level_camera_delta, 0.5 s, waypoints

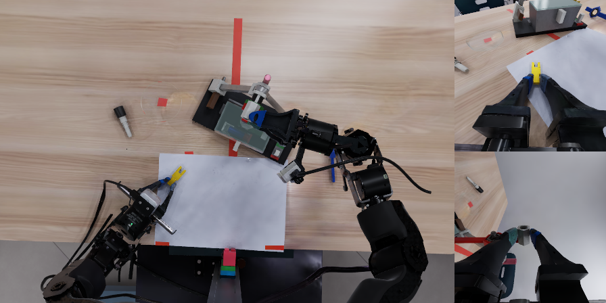R 47 956 128, -96 0 27, 0 -100 0, 22. L -129 1198 12, 60 39 70, 76 1 -65, 11. Camera 1209, 0 100 7, 100 0 0

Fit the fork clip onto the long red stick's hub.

R500500500500500500478 L503476503503505502489
